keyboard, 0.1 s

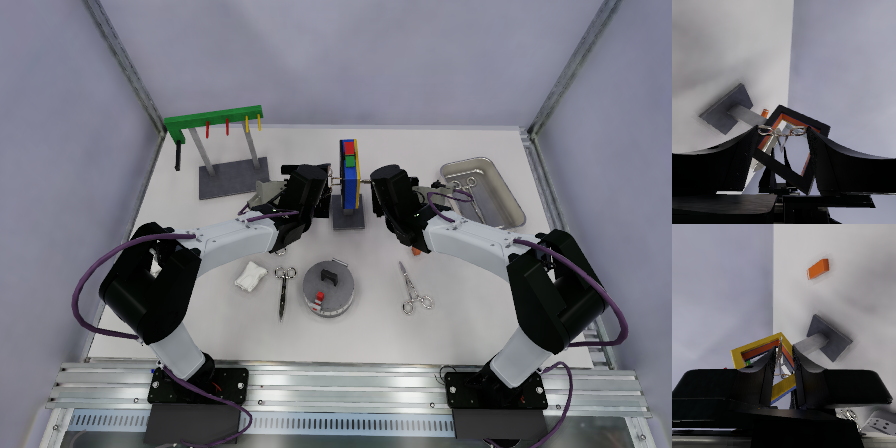R 91 705 535, 4 51 86, 10 85 -51, 24. L -34 698 540, 6 49 87, 1 -87 49, 73. Camera 854, -1 85 52, 100 1 0

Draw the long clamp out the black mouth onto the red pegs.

R> d17 f6 s1 q4 l5 z11 L> a31 f3 s1 q1 j1 x41
